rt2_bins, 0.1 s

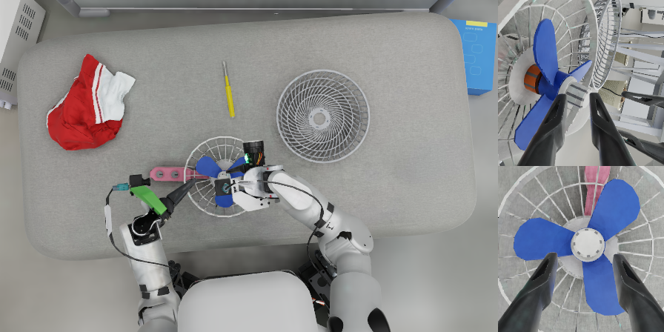R 283 15 146, 9 59 -80, 99 0 11, 34. L 288 103 123, 56 -72 -40, 25 -32 92, 15. Camera 259 -16 1167, 5 -1 -100, -12 -99 1

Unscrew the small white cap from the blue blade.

0 128 128 128 128 128 128 49 128 128 128 128 128 128 165
